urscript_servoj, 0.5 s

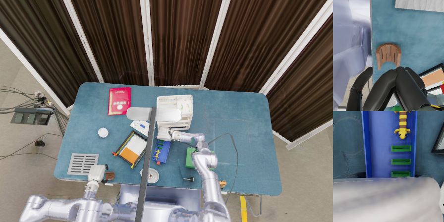R joints 82 -106 -29 -28 -104 50 40, 449 -9 24, -20 -4 -98, 20 98 -9, 88, tips -19 80 134, -31 150 144, -31 74 86, -43 74 67, -58 71 57. L joints -2 -79 7 -115 66 78 44, 200 318 54, 6 -50 -87, 99 12 -1, 55, tips 24 89 127, 45 131 145, 34 77 77, 47 83 63, 62 81 51. Camera 10 -39 1320, 45 3 -89, 8 -100 1
servoj([1.4388, -1.8497, -0.5076, -0.4851, -1.8129, 0.8645, 0.7056]) # right
rq_move(21) # right
set_thumb([-0.019, 0.080, 0.134]) # right
set_index([-0.031, 0.150, 0.144]) # right
set_middle([-0.031, 0.074, 0.086]) # right
set_ring([-0.043, 0.074, 0.067]) # right
set_little([-0.058, 0.071, 0.057]) # right
servoj([-0.0327, -1.3811, 0.1250, -2.0074, 1.1443, 1.3565, 0.7639]) # left
rq_move(106) # left
set_thumb([0.024, 0.089, 0.127]) # left
set_index([0.045, 0.131, 0.145]) # left
set_middle([0.034, 0.077, 0.077]) # left
set_ring([0.047, 0.083, 0.063]) # left
set_little([0.062, 0.081, 0.051]) # left

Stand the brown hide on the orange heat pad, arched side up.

servoj([1.4920, -1.7504, -0.4718, -0.6713, -1.7702, 0.8344, 0.6144]) # right
rq_move(6) # right
set_thumb([-0.019, 0.080, 0.133]) # right
rq_move(92) # left
set_thumb([0.023, 0.089, 0.126]) # left
set_index([0.045, 0.130, 0.145]) # left
